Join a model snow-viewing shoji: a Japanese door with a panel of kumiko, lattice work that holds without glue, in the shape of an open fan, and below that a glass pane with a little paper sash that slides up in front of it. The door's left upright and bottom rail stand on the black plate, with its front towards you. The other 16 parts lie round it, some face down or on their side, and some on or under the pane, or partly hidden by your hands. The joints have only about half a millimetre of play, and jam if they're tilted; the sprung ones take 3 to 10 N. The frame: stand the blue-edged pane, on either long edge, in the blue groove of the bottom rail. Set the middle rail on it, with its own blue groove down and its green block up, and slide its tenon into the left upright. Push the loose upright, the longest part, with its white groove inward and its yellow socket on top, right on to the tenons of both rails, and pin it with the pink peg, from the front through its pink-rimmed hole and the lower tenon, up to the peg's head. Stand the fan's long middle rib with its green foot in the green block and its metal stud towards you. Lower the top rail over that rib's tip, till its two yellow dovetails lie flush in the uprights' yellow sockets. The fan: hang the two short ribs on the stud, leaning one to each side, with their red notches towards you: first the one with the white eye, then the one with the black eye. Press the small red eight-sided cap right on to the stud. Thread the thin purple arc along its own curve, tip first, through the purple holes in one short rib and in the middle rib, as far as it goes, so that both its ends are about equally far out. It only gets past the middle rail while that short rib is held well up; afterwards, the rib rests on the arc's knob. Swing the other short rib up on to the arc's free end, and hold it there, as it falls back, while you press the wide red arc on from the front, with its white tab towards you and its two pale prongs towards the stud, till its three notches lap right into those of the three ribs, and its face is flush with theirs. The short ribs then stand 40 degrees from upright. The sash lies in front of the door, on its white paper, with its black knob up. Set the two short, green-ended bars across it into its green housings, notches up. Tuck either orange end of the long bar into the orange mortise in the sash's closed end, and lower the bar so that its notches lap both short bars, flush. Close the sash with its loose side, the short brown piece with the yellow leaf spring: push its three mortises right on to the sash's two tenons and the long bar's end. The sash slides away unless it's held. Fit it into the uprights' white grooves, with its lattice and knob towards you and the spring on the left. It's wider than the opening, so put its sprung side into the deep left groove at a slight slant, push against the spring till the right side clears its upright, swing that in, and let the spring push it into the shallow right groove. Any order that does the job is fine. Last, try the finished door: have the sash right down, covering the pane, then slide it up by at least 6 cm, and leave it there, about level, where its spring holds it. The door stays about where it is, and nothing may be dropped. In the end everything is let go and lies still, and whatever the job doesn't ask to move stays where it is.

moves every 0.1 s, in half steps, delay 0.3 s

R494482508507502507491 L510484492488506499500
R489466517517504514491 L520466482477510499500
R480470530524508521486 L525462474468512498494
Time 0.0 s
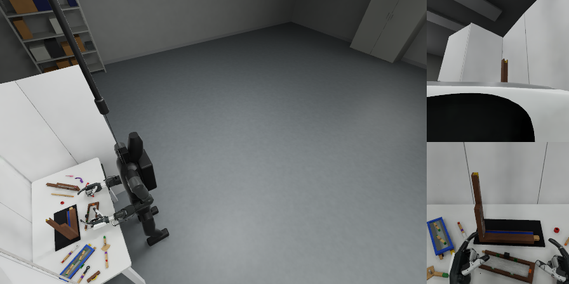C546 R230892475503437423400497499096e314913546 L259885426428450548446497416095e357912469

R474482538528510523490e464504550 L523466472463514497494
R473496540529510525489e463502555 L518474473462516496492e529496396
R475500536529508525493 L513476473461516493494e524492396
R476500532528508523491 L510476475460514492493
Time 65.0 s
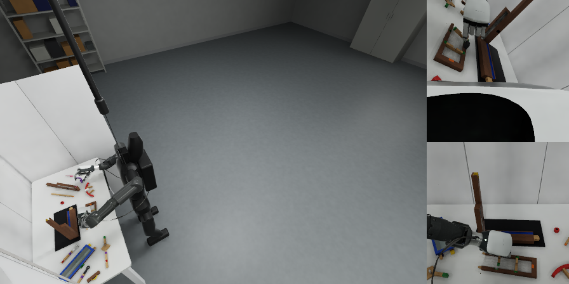C546 R208885504497527404432429482044e274892597 L239918433467593481461505592008e304833395

L511514495
L511514495
L509514497
L509514497
L511514495
L505498496499500497495
L499484497500500500495
L505484496498504499495
L508486496499508497495
L509488497501510496495
L507486497501510498495
L499488497
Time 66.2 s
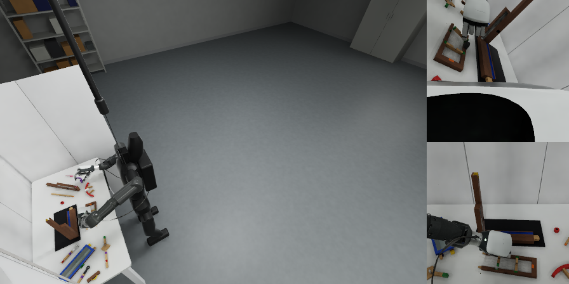C546 R208885504497527404432429482044e274892597 L241918433470593481463507593008e303832395

L497490498
L497490498
L497490501
L497490501
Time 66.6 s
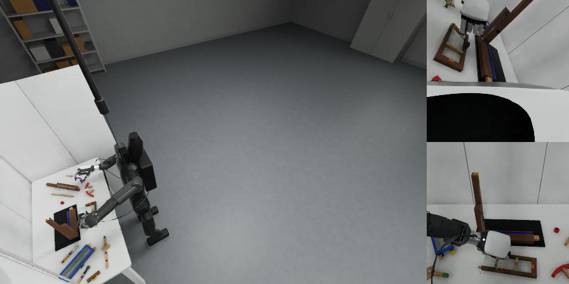C546 R208885504497527404432429482044e274892597 L242918432470594483467507594008e303831396

L497494501
L498496499
hold
hold
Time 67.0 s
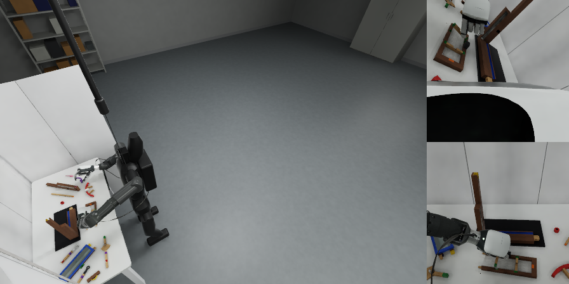C546 R208885504497527404432429482044e274892597 L242917432470594483467507594008e303831395

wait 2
L501500503496500495495
L501502503490502491495
L498500503487502491495
L496500507486504493495
L496500507486504493495e469472532
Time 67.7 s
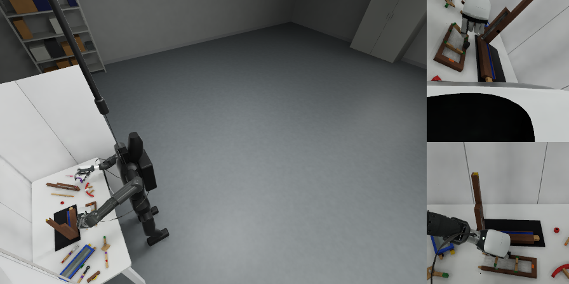C546 R208885504497527404432429482044e274892597 L242917431472594480468510594008e303829396

L494500506487504491495e467470535
L490496508486506493495
L489496509486504493495
L493504510489502495495
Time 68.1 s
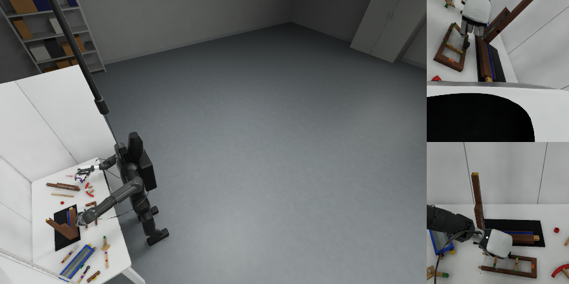C546 R208885504497527404432429482044e274892597 L243918431478594472470521593008e299826400

L498512511492502497495
L497514512
L495514511
L496510507505498503495
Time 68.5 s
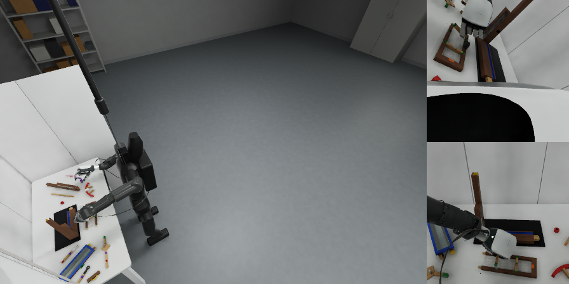C546 R208885504497527404432429482044e274892597 L241918432481592466473528592008e295823404

L496508502508496506495
L498508499511496505495e504512493
L499508497511496505495e506512492
L498506496511496505495
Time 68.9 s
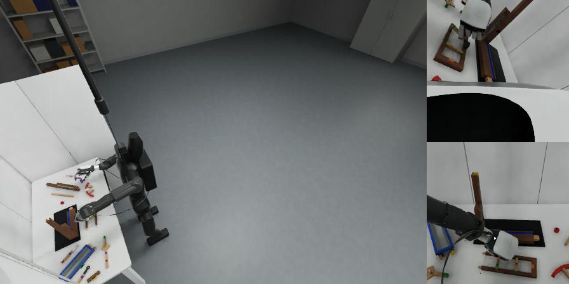C546 R208885504497527404432429482044e274892597 L241919434480592467473527592008e294824405

L499506497511496505495
L499508494513494506495
L499506494516494508495
L500506493516494508495
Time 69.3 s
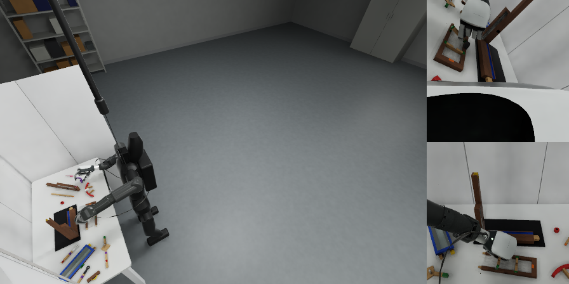C546 R208885504497527404432429482044e274892597 L241920434478594474471519594008e296827403

L501508491516492508495
L499508490516492508495
L501508491517494507495
L498508492509496504495
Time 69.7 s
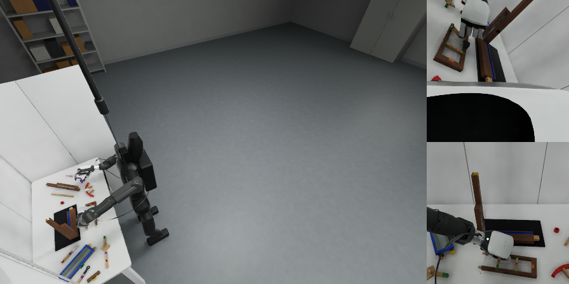C546 R208885504497527404432429482044e274892597 L241920434473595484468507594008e299831400

L496508492
L495506497
L496504499
hold
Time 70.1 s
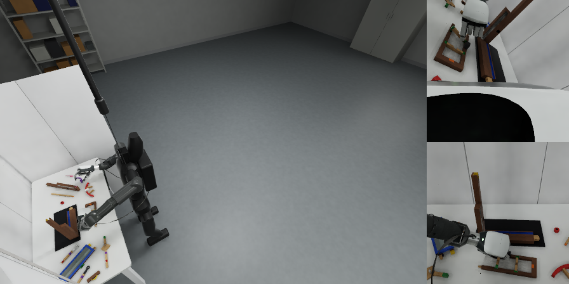C546 R208885504497527404432429482044e274892597 L241920432471595490466500594008e301834398

hold
hold
hold
hold
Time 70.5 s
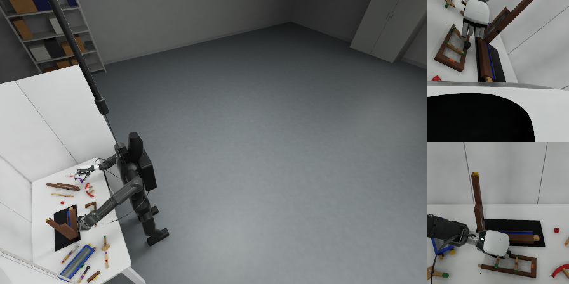C546 R208885504497527404432429482044e274892597 L240921432471595489465500594008e301834398

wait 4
L498498499499504502495
L497496498497506505495
L497498498496508507495
L496498499494510508495
L498500499496502507495
L500502500498494506495
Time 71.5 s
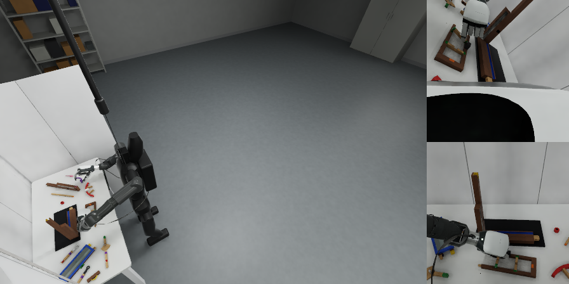C546 R208885504497527404432429482044e274892597 L240921432468594489468500595008e301835398

L504502501499492504495
L504500501498490506495
L501500498498498506495
L501498498498506506495
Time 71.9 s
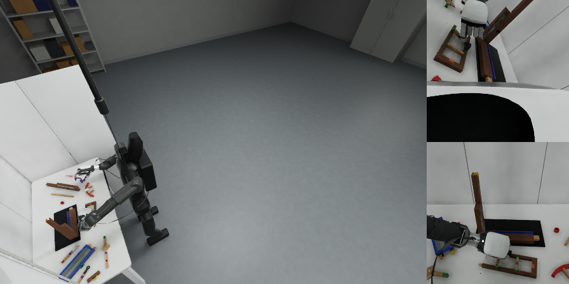C546 R208885504497527404432429482044e274892597 L240921432464593487468501595008e301835398

L501500496497508505495
L498500496498508506495
L499502494498502506495
L502502494498494506495
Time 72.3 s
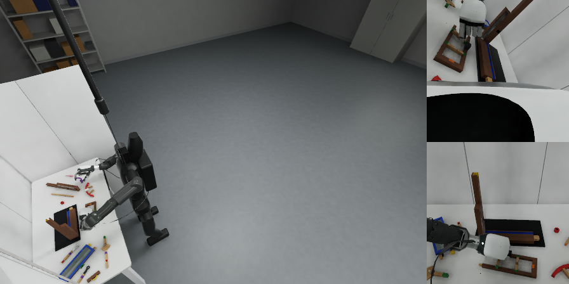C546 R208885504497527404432429482044e274892597 L240921433461591486469501595008e302835397

L504502498500490507495
L506504499501490506495
L505506496504496505495
L506508494507502504495
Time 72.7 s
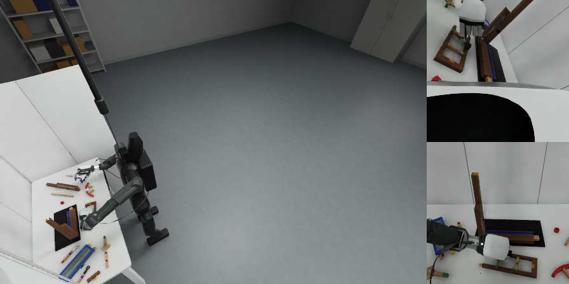C546 R208885504497527404432429482044e274892597 L239921433457589485468500595008e303836396

L507510493508504506495
L507512493506504506495e519532489
L506516494
L508518496
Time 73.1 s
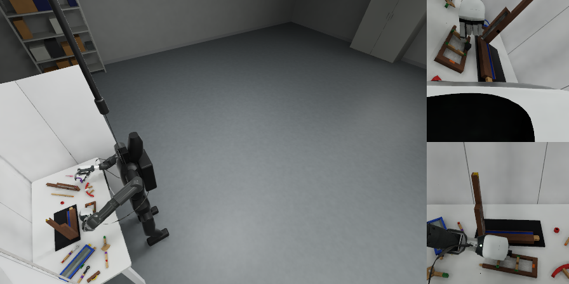C546 R208885504497527404432429482044e274892597 L239921433453587489467495594008e305838395

L511516495
L511514495
L509514494
L511514495
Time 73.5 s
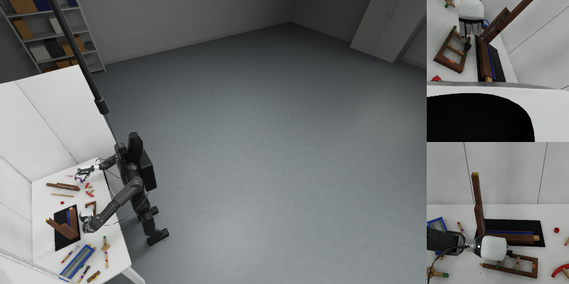C546 R208885504497527404432429482044e274892597 L239921433450586491468492595008e306841394

L509512494
L509512494
L508510496
L507506497
L504506498
L504506498
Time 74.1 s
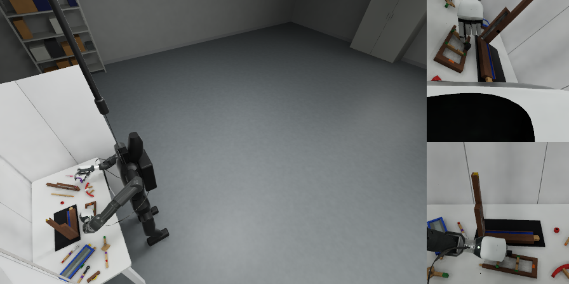C546 R208885504497527404432429482044e274892597 L239922432450586491468492595008e307841394

L506506499
L504504498
L504504498
L503504499
L504506501
L503504499
L504504498
L504504498
L501498498
L500490500500500500495
L497492501
L496496499503504499495
L494496498
L493496500
L493494500
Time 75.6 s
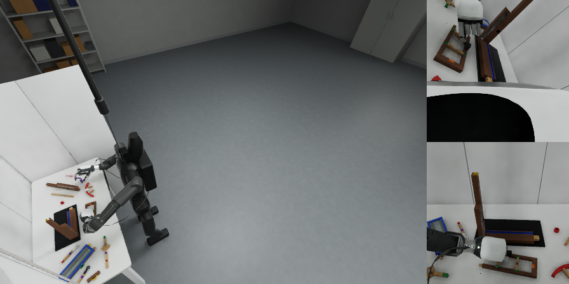C546 R208885504497527404432429482044e274892597 L239922432451587491469492595008e307841394

L493494500
L494494498
L493496500
L494496498
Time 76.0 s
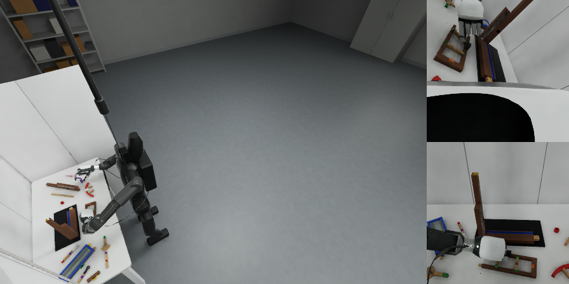C546 R208885504497527404432429482044e274892597 L239922432451587492470492595008e306842394

L494496498
L494496501
L496496499
L496496499
L496496499
L496496499
L497496501
L499496502
L499496502
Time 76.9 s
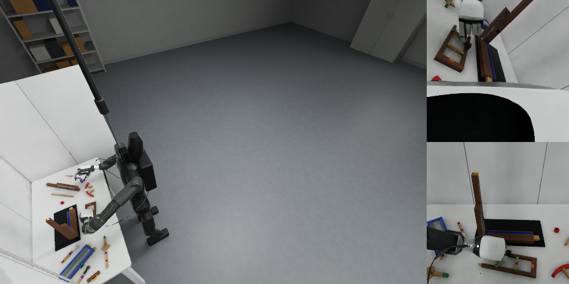C546 R208885504497527404432429482044e274892597 L239922431451587492470492595008e306841394

L499496502
L499496502
hold
L498498503
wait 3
L498492499
L498486496
L495490497
L494496498
L496498499
hold
L499496502
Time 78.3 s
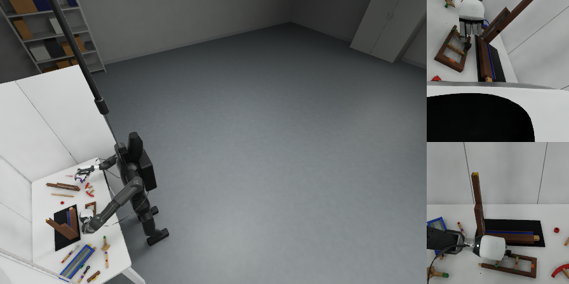C546 R208885504497527404432429482045e274892597 L239921431451587491470493595008e306841394

L499496504
L501496503
hold
L499500502
L500502500500504500496
L498502499500504500496
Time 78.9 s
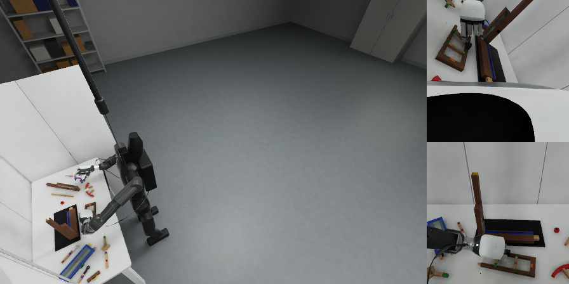C546 R208885504497527404432429482045e274892597 L239921430451587491469493595008e306841394

L497502498502504501496
L498502499502506501496
L497504498
L497504498497502501496
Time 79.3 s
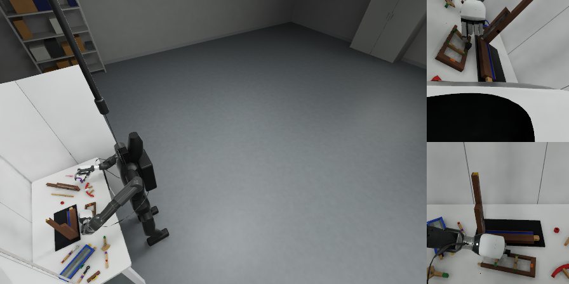C546 R208885504497527404432429482045e274892597 L238921430451587493471491595008e306841394

L499502497493500503496
L501500498492500504496
L500500500494500506496
L497498501495500504496
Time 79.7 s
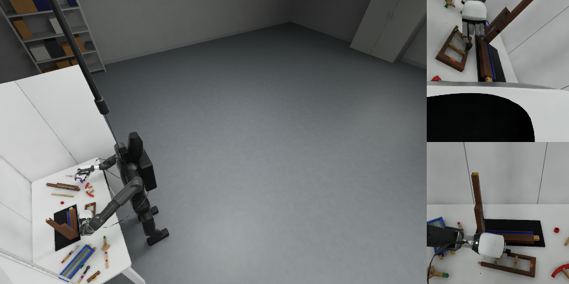C546 R208885504497527404432429482045e274892597 L238921430450586493473492596008e305842395

L498498499494500506496
L500500500496502507496
L503502499498504506496
L503502499498504506496
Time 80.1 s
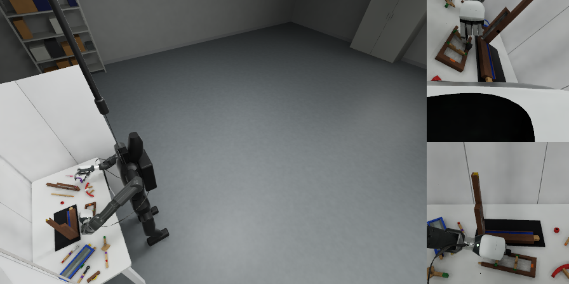C546 R208885504497527404432429482045e274892597 L238921431448585491473494596008e306842395

L501502498497502505496
L499502497498500506496e516516491
L501504496500500507496e519520489
L504508493502496504496
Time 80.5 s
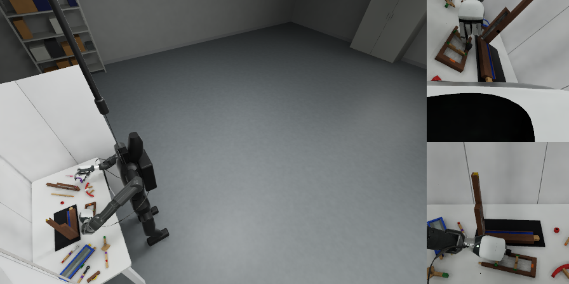C546 R208885504497527404432429482045e274892597 L238921431445583490475495597008e306842394

L506508494501496503496
L505506496501498506496
L503508495
L505508496
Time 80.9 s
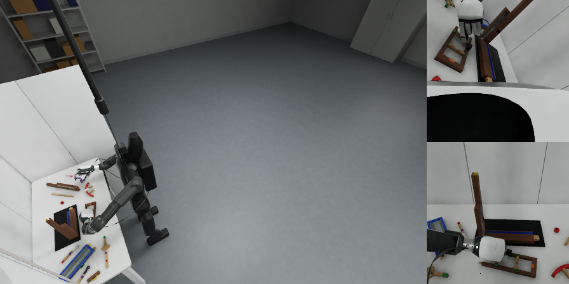C546 R208885504497527404432429482045e274892597 L237921431442581491475493597008e308844393

L504508498e512512493
L505508496e512512493
L505508496
L505506496
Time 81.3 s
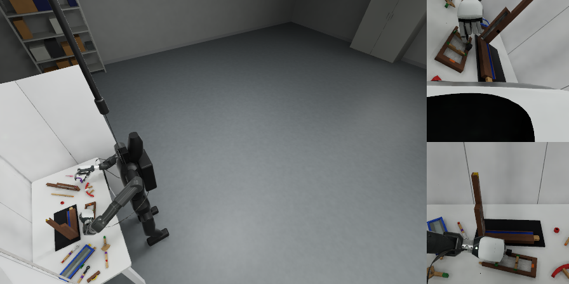C546 R208885504497527404432429482045e274892597 L237921431440579491476492597008e309845393

L504504498
hold
hold
L499502497498500503496
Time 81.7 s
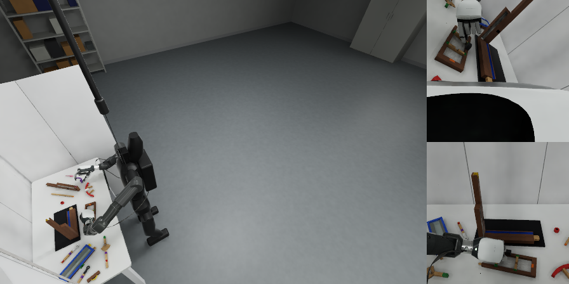C546 R208885504497527404432429482045e274892597 L238922431440580491475492596008e310846392

L498506496
L498510496498498503496
L499512497497498505496
L501512496e511518498
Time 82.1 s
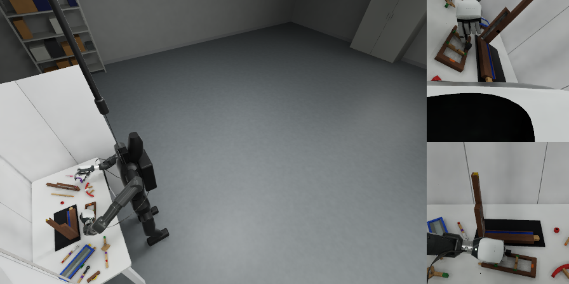C546 R208885504497527404432429482045e274892597 L238922431440579491475492597008e310847392

L502510497e509516497
L502508497
L504508498
L504508498
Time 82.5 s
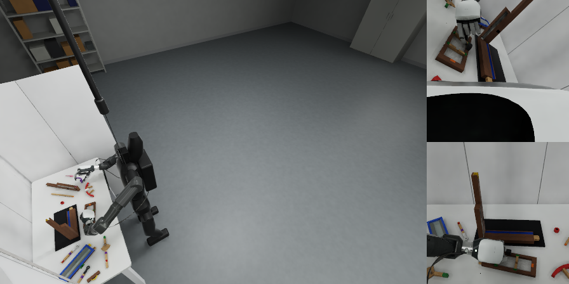C546 R208885504497527404432429482045e274892597 L237922431437577490475492597008e311848392

L504508498
L504508498
L504508498
L504508498
L503508499
L504508498
L504508498
L504508498
L504508498499500497514
L504508498499500497506
L504508498
L501506498
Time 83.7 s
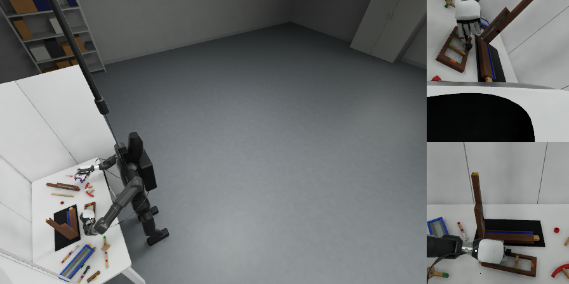C546 R208885504497527404432429482045e274892597 L237922430437577490475492596008e312849392

L502506497
L504500498500500500516
L504494501500500500516
L504496501500500500510
